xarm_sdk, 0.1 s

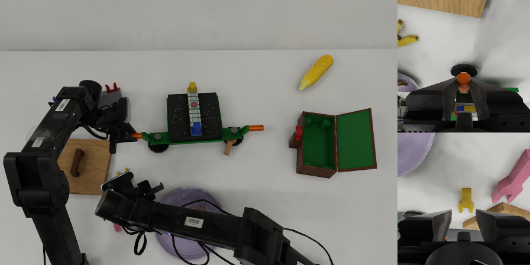R 239 192 45, 59 29 -76, -46 89 -1, 37. L 405 199 61, 1 -59 -81, 99 9 -6, 18. Camera -18 -20 885, 47 2 -88, 1 -100 -2
right.set_servo_cartesian([238.7, 191.6, 45.3, -179.3, 40.9, -152.3])
right.set_gripper_position(359)
left.set_servo_cartesian([405.5, 198.7, 61.3, -176.1, 35.9, 97.6])
left.set_gripper_position(174)

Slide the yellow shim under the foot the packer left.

right.set_servo_cartesian([238.7, 194.7, 45.5, -179.9, 41.1, -152.2])
right.set_gripper_position(364)
left.set_servo_cartesian([405.4, 198.7, 61.1, -176.0, 35.9, 97.7])
left.set_gripper_position(0)
